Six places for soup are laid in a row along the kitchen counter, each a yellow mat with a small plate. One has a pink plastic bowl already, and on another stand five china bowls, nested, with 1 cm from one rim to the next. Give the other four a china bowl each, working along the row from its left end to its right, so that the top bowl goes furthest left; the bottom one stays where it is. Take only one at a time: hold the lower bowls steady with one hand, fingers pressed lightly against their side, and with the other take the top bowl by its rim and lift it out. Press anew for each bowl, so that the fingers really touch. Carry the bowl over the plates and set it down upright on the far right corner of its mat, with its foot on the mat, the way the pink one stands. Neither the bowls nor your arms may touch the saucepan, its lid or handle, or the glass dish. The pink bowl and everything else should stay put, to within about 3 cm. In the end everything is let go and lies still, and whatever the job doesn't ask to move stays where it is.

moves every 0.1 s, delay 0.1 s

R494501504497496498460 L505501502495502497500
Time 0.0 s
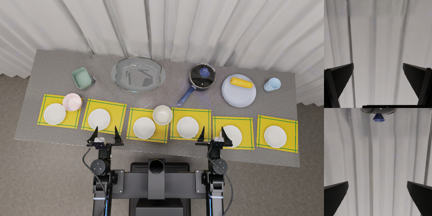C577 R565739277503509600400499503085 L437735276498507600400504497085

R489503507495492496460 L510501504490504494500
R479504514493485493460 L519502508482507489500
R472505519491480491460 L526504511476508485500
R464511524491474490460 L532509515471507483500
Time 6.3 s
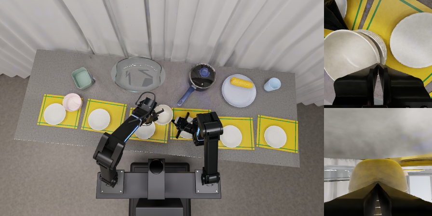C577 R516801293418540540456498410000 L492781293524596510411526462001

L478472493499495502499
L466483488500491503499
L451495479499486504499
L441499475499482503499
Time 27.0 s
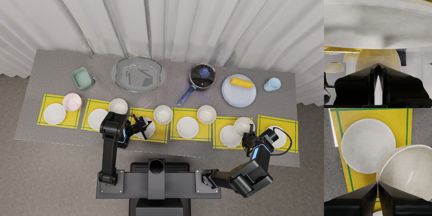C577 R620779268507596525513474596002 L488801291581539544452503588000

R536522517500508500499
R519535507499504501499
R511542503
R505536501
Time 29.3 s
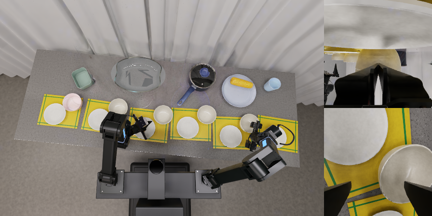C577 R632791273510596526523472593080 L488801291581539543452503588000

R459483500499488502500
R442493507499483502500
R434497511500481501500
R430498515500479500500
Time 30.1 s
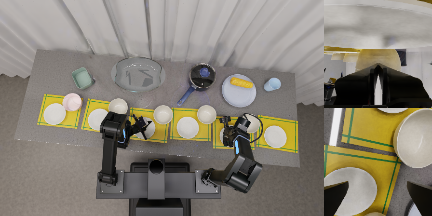C577 R587785279496597525479474594084 L488801291581539543452503588000

R431499514500481500500
R431499513500481500500
R431499513500481500500
R431499514501481500500
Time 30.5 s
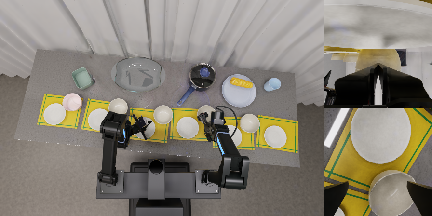C577 R563785283489597523457475586084 L488801291581539543452503588000

R430499514501481500500
R432500514500482500500
R434502513500482500500
R446512509499487500500
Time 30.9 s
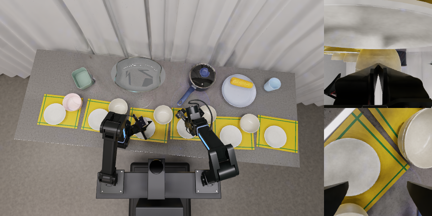C577 R535785288483596520435474571084 L488801291581539543452503588000

R455521507499491500500
R472522505500496500500
R481518505
R492508504
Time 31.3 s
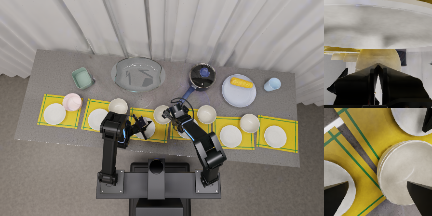C577 R516793291480597516425475562084 L488801291581539543452503588000

R497502503
R500498502
R501498501
R501499501
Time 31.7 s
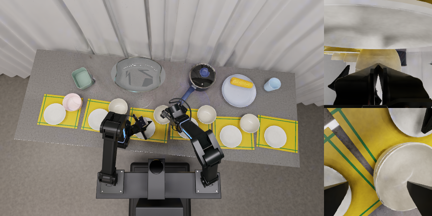C577 R515795291480597517426474562084 L488801291581539543452503588000

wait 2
R501501501500500500460 L505500503
R501503501500500500460 L510500506
R500503501500500500460 L512501507
R500502501500500500460 L509501507
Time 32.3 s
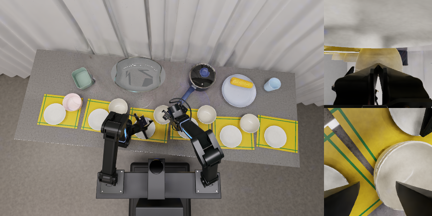C577 R515795292480597517426474562046 L490801292582539543453502588000

R500501500500500500461 L506501505
R500501500500500500477 L504501504
L502500503
L501500502
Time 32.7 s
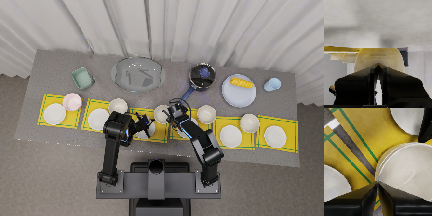C577 R515796292481597517426474562002 L492801293581539543453502588000

hold
hold
L501500501
hold
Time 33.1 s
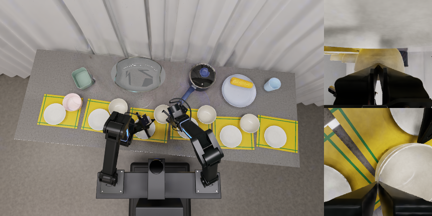C577 R515796292480597517426474562002 L492801294581540543452502588000

R500498501
R500496500 L501499500
R500493500 L502499500
R500491500
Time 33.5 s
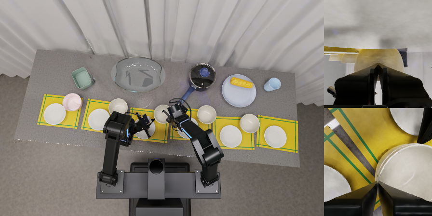C577 R515796291481597517426474562002 L493801294581540543452502588000

R500492501
R499494501
R499495502
R499495502
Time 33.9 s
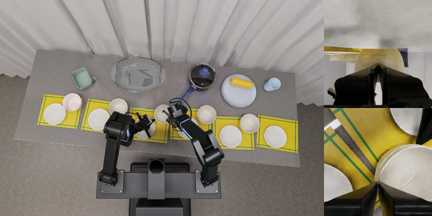C577 R516795291481597516426475562002 L493801294581540543452503588000

R499495502
R499495502
R499496502
R499498501
hold
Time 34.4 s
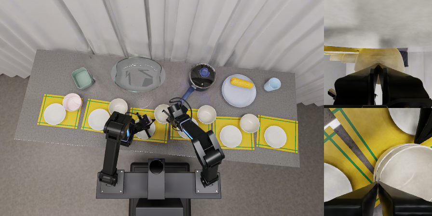C577 R516794292481597516426475562002 L493801294581540543452502588000

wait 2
R499489500 L500500501
R499478500
R501467498500501500499 L501500501
R504463495
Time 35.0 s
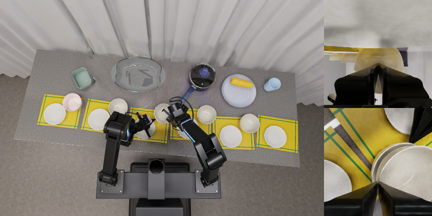C577 R515788292480597517426474562002 L493801294581539543452502588000

R516472486499506499499 L501501500
R525483479499509499499 L502501500
R541494469499515498499
R550498463500519498499
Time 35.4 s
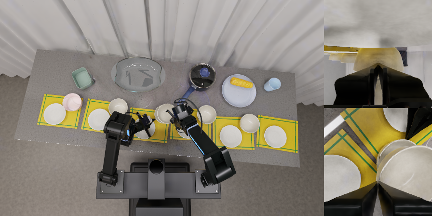C577 R520778288481596519430473566002 L493801294581539544452502588000

R559499466501522498499 L497500497
R562499472501522499499 L493499496
R566499478501523499499 L488496494
R567500479500522499499 L485493492
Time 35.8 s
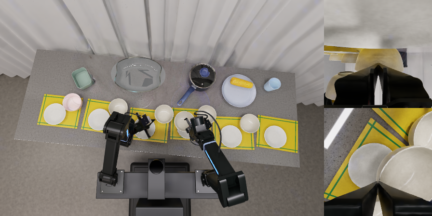C577 R544777274488597524453474584002 L492801293581540544451503587000

R567501483500521499499 L481490489
R566501486500521500499 L479487488
R567500488500520500499 L478483487
R567500489500520500499 L479480486
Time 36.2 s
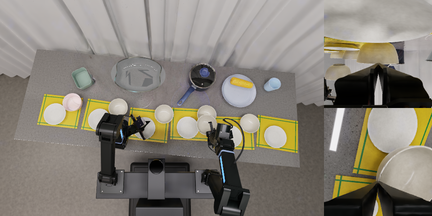C577 R571777268498596526483474595002 L484797290580540545450503587000

R567500491500520500499 L482480488
R568500494500520500499 L485483489
R569500496501520500499 L488487490
R569499497501520499499 L491489491
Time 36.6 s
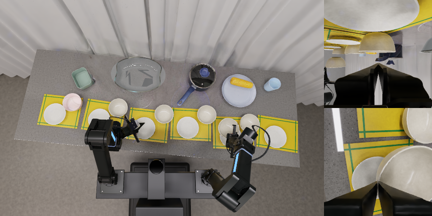C577 R598777264505597524512475596002 L477789286580539545450502587000

R569500498501521499499 L493492493
R570500498501521500499 L494493494
R570500498501522500499 L497497496
R570501498501523500499 L500499497
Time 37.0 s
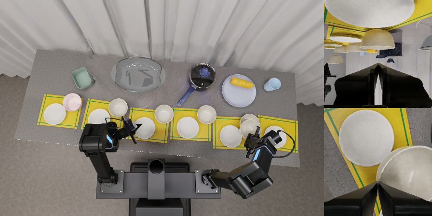C577 R625777264512597523538474589002 L474786284580540544451503587000

R568502499500523501499
R568503500499523501499
R567503504499523501499
R567505507499523501499
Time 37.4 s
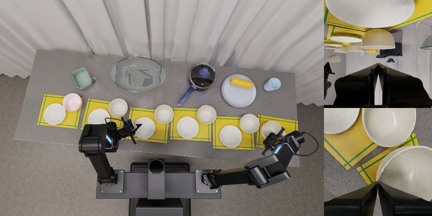C577 R650777265518596520559473576002 L474786284580540544451503587000

R565507514499523501499
R562508518499522502499
R554510521499520502499
R547511522498519502499
